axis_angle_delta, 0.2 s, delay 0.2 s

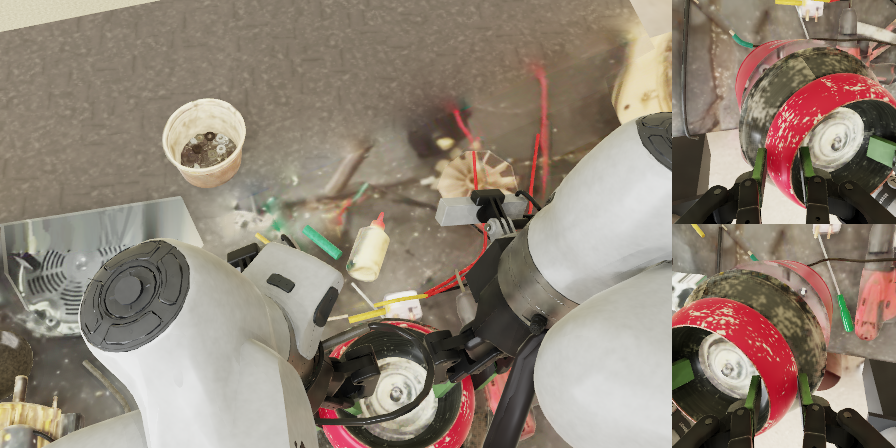R 323 -67 243, -4 31 -95, 2 -95 -31, 31. L 326 55 242, -1 -32 -95, 2 -95 31, 28. Camera 136 103 973, 45 -12 -88, -26 -96 0

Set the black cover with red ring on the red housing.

right position: 1.2 -0.2 1.0; rotation: 0.49 -0.64 -0.60 2.7; gripper: 0.0
left position: 0.9 -0.5 1.2; rotation: -0.58 -0.55 -0.59 2.4; gripper: 0.0
